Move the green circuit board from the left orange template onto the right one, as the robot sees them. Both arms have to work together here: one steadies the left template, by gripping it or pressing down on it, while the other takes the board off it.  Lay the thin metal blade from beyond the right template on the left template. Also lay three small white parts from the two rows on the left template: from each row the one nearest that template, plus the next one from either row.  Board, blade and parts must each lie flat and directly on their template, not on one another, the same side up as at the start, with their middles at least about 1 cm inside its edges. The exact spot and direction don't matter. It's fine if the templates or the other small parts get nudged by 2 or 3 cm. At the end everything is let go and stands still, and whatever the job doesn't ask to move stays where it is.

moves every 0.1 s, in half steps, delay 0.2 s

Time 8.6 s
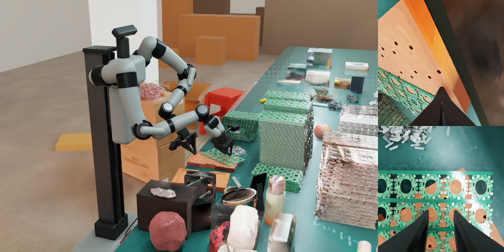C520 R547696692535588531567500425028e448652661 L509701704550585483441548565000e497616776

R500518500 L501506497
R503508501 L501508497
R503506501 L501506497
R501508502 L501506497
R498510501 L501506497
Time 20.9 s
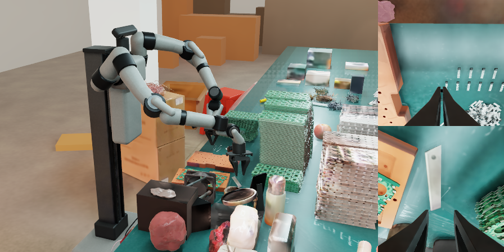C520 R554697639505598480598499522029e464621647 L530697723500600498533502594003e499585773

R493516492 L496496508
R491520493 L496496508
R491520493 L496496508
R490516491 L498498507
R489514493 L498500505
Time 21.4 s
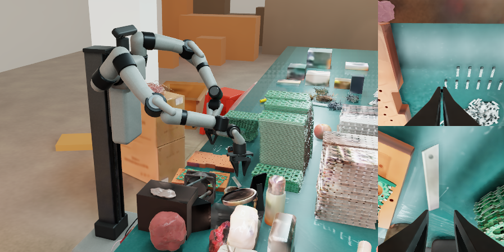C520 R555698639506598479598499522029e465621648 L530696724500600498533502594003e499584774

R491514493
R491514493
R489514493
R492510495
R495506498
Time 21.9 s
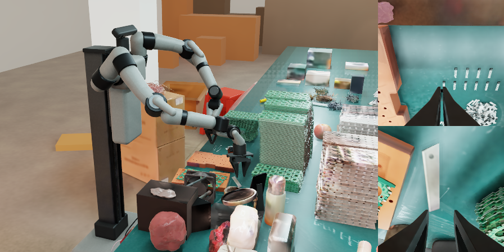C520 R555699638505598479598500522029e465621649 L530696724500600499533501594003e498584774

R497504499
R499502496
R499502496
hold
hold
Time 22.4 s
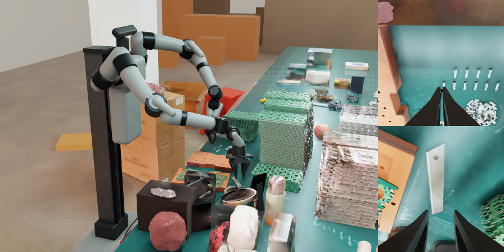C520 R554700638504598479598501521029e465622649 L530696725500600499533501594003e498584774

hold
Re489528498
Re480556503
R497502510e477572513
R500502511e482572528
R501494504e487556528
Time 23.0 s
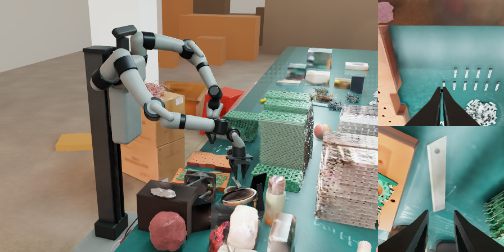C520 R553701637504598479598501521029e463627650 L530696725500600499533501594003e498584774

R498494494
R491498482
R491502480
R494500489
R498500494
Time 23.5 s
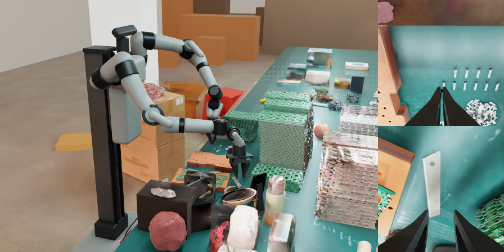C520 R554701639505598479598500522029e462634653 L530696725500600499533501594003e498584774

hold
hold
hold
hold
hold
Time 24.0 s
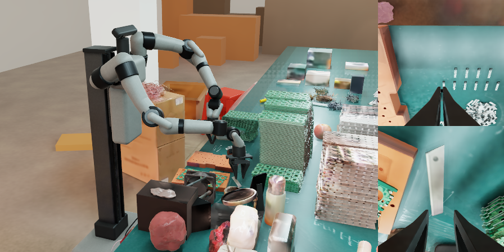C520 R554701638504598479598501521029e461636653 L530696725500600499533501594003e498584774

hold
R498510505 L486500473
R495522508 L472498446
R493526511 L470498443
R496524508 L470496434
R499520504 L471496432
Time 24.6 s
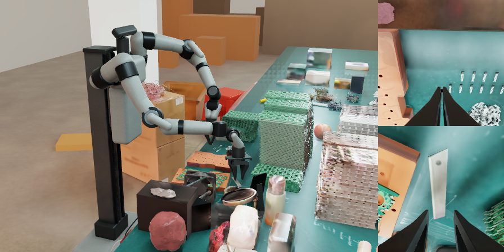C520 R553703639503598479598501521029e461636654 L525696719499600500533500594003e499584772

R499516504 L472496436
R494518502 L471498432
R492520501e499492492 L468502431497498499498
R494518500e501490491 L472502442
R493514494 L478518463
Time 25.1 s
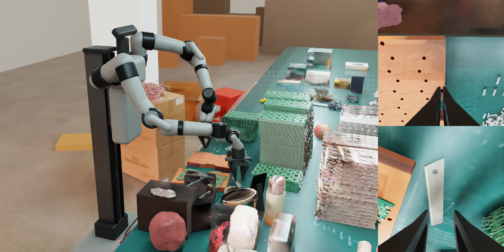C520 R554704640505598479598499522029e461637655 L520696708500600501532499595003e500585767

R495510487 L493534486
R494514489 L497532491
R495514491 L504522494
R493514492 L501512491
R491516493 L502510493
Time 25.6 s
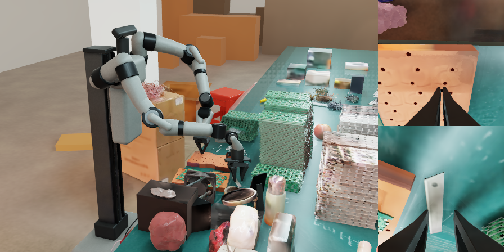C520 R553706642505598479597500523029e461637654 L516700702499600500532500595003e501589764

R493514494 L502506493498500501514
R495512493 L501504491498500501507
R495514493 L501502491
R493514492e501488491 L502502493
R492514490e500488489 L502494493
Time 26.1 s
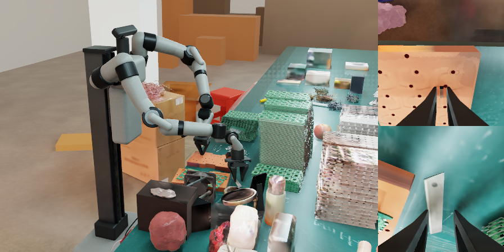C520 R553706641505598479597500523029e461636654 L516701702499600501532499595010e501590763

R492512490 L500484494
R490512491 L510468511497500499505
R492512495 L522456530497500499505
R492512495501500502471 L537466555
R491512493501500502471 L541486566
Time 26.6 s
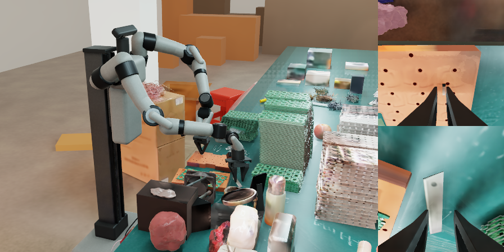C520 R554706641506598479598499522029e462635654 L516699703499600500533500594011e501589764

R490510497501500502484 L531498555
R492508503 L532500559502502499500
R492508503 L539496565
R492508503 L535496560e494498530
R494496502 L532504559e495504527
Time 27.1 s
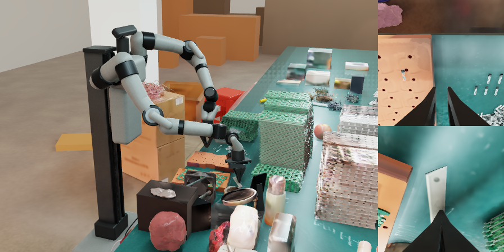C520 R554706640506598479598499522000e462634653 L523696715499600499534502594013e499585771

R496486501 L530510547
R498480501e499486485 L523516545
R501484502e500484487 L514508527
R506472500 L505508509
R513460500 L500510500
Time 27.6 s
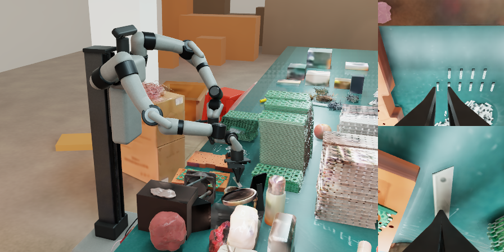C520 R552706640504598480598500522000e461634652 L531697727500600500534500594013e498585775

R512456498 L500512500
R521452505 L502508499
R522456507 L503508501
R517462506 L504506499
R515464505e504476488 L501506497
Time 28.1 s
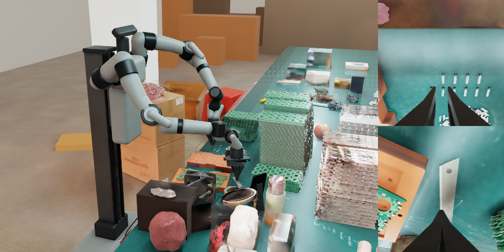C520 R551703639502598480598502521000e460632650 L531699729499600500533500594013e498586776

R517464505e506472487 L503504497
R519462499 L502504495
R518466498 L502504495
R513476500 L502504495
R512480504 L505502496
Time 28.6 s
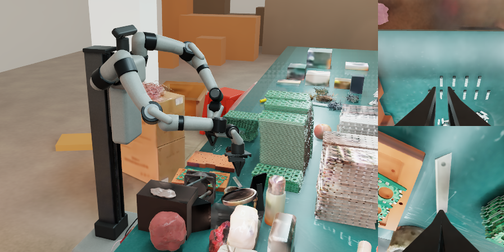C520 R552698639503598479598502522000e461630648 L531701730499600501533500594013e499587776

R512482504 L505500496
R512482504 L503500497
R512482504 L502500495
R511482502 L502500495
R510484503
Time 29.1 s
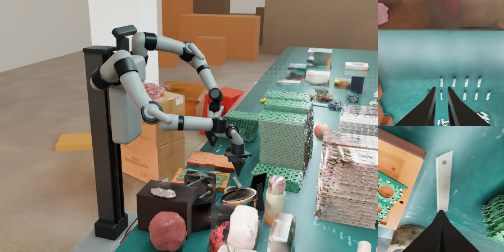C520 R552698639503598479598502522000e461629648 L531701729499600500533500594013e499587776

R508488504
R506492504
R503494503
R501496502
hold
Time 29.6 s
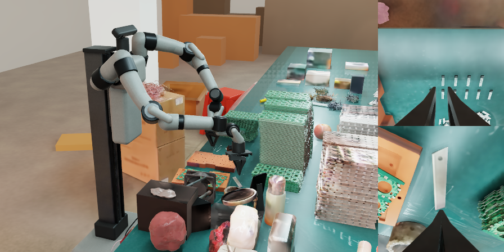C520 R553696639504598479598500522000e461629648 L531701729499600500533500594013e499587775

Re501492497
Re501492497
hold
R499504498
R499506498
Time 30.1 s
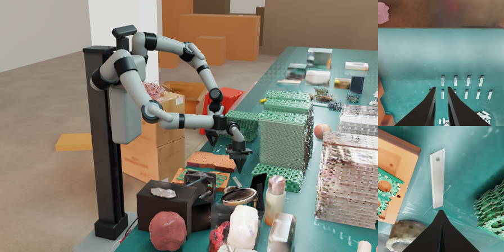C520 R554695640505598479598500522000e461628647 L531701729499600500533500594013e499587775

R500504500
R499504496
R497504497
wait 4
R500508500500500500532
R499514503500502500532
R499516503500502500525
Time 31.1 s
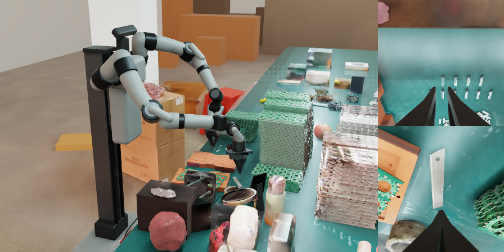C520 R554696640505598479598500522003e461628647 L531701729499600500533500594013e499587775

R501508508500500500505
R500510506
R497514503e505492502
R498516505e505490502
R499512503
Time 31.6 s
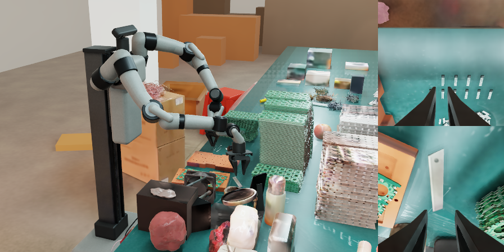C520 R554699640505598479598500521031e462628648 L531701729499600500533500594013e499587775

R504500499
R504498501
R503498503
R503498503
R503496501
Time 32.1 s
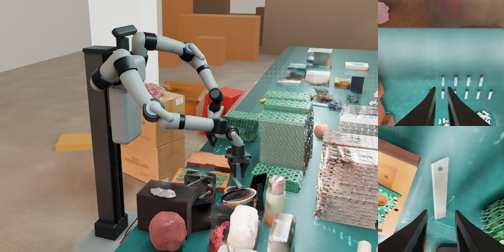C520 R553701640504598479598501521031e462627648 L531701729499600500533500594013e499587775

R503496501
R503498503
R503498503
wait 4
R497510499
R497522497
R493528498
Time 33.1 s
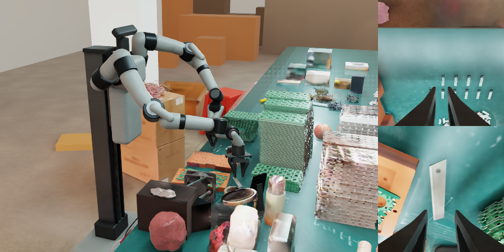C520 R554700640505598479598500522031e463627649 L531701729499600500533500594013e499587775

R494526500
R494520502
R493518505
R494516502
R494514502
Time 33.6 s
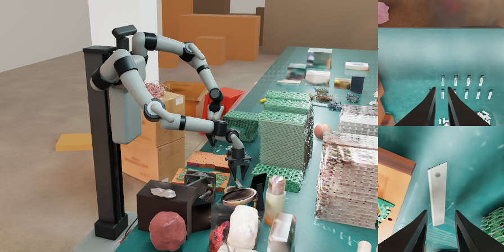C520 R553704640505597478598500521031e463627650 L531701729499600500533500594013e499587775

R494512502
R494512502
R494512502
R494514502
R494512500
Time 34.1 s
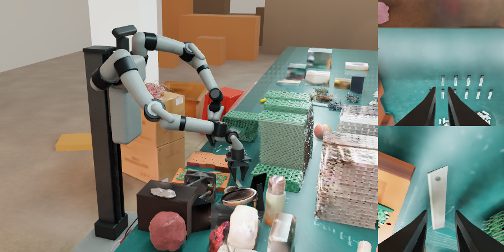C520 R553705640505597478598500522031e463628651 L531701729499600500533500594013e499587775

R494510502
R494510502
R494508502
R496508501
R498504501
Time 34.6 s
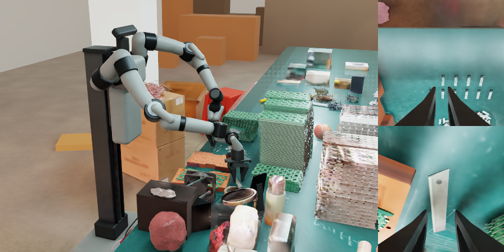C520 R553706640505598479598500521031e463628651 L531701729499600500533500594013e499587775

hold
hold
R497502499500500500468
R497502499500500500468
R500502500500500500482
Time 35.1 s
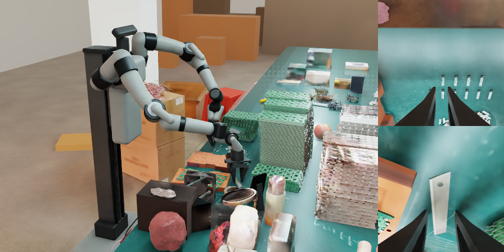C520 R553706640505598479598500521024e463628651 L531701729499600500533500594013e499587775

R501500502500500500485
R502486499500500500485
R503472497500500500485
R509440497
R516410498
R520426503
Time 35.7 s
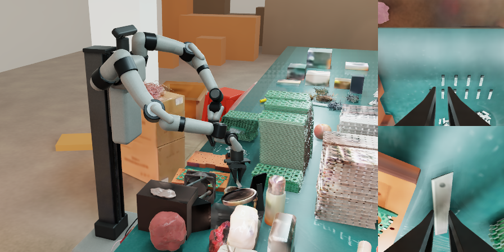C520 R552706639503598480598501520016e463628650 L531701729499600500533500594013e499587775

R518456502
R505486502
R499492504
R501492504
R501492504
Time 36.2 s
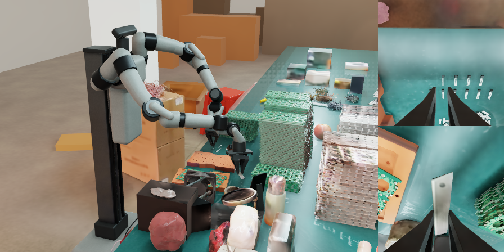C520 R554696639505598479598500521016e462625647 L531701729499600500533500594013e499587775

R505490507
R505490507
R503494503
hold
hold
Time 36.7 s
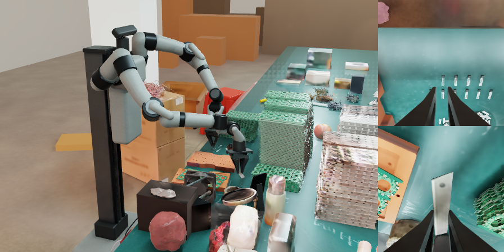C520 R554695640505598479598500521016e462626647 L531701729499600500533500594013e499588775

R493500528500512500490 L499508503
R487500558500524500490 L498516501
R487504575502522499490 L498522501
R488506577503522501490 L496520499
R488502572500526500490e512498521 L498516501
R492498571501522497490e516490520 L498512501
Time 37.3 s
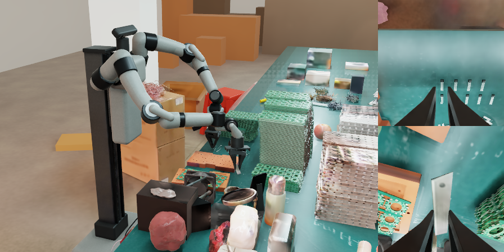C520 R552695649501598478600500506016e461629649 L531704729499600500533500594013e499589775

R495494572501522497490 L500510500
R497488567499526498490 L499510498
R496490565499524498490 L500510500
R492498577502522499490e528482541 L499508498
R488504571500528500490e532476546 L499506498
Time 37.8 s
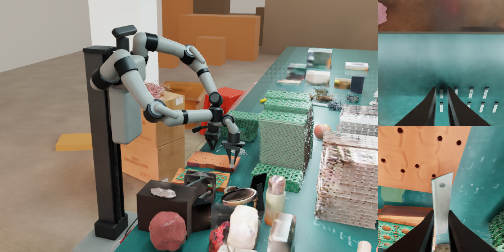C520 R549695666496598479599500483016e464629655 L531706730499600500533500594013e500591774

R493506550498524501490 L501504497
R503514526497512497490 L501504497500500500486
R503532508 L501504497500500500486
R499536496e511490517 L498502494
R495532493e510484511 L495504491
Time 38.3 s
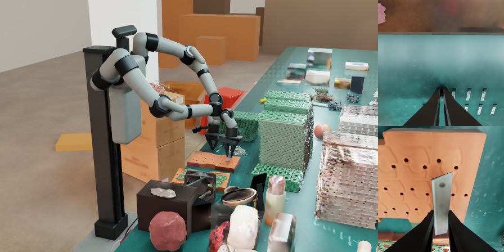C520 R547696681494598482595499468016e469627664 L531707730499600501533499594003e500592774

R503512486 L497492492
R508504486 L497480492
R502506489497502499514 L499456496
R503506490498502501506e508484504 L499442496
R503504490e508480505 L507442506
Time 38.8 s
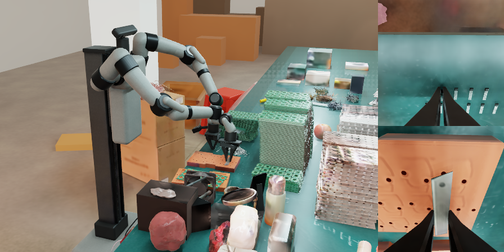C520 R546701682494598480595500468016e470626666 L530705729499600500534501594003e500591774

R505500485 L505468509
R502500489 L500488506
R501502491 L496498506
R502492493 L496498506
R501486496e507472495 L496498506
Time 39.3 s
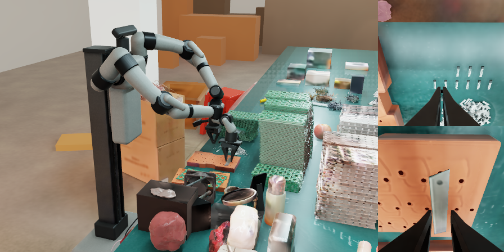C520 R546701681493598481595500467021e471624667 L532697727500600499534501594003e498585776

R502476499e508466493 L495498504
R504472494 L497498503
R504474494
R497484499
R498482511
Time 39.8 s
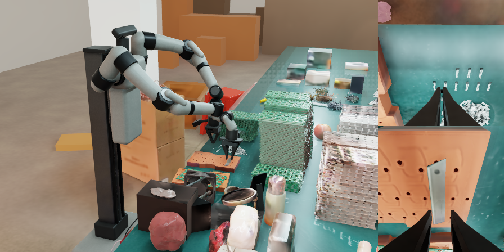C520 R547698679493598479594499466021e472620666 L531697728500600499533501594003e498585776

R501480515
R500482513e506474498
R500484511e506472498
R505482502
R504488499
